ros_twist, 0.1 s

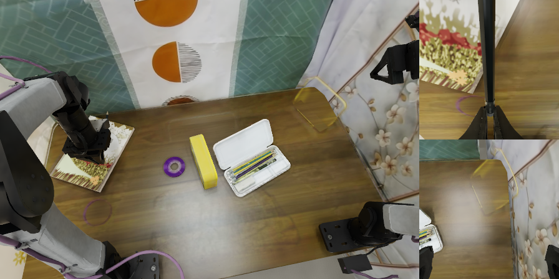R 283 -360 323, 48 -2 -87, -2 -100 1, 90. L 288 352 93, -22 2 -97, -4 -100 -2, 5. Camera 3 86 665, 47 -7 -88, -16 -99 0

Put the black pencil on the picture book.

right_twist: {linear: {x: 0.000, y: 0.000, z: 0.000}, angular: {x: 0.00, y: 0.00, z: 0.00}}
right_gripper: {position: 0.090}
left_twist: {linear: {x: -0.010, y: 0.047, z: -0.095}, angular: {x: 0.01, y: 0.02, z: 0.14}}
left_gripper: {position: 0.000}
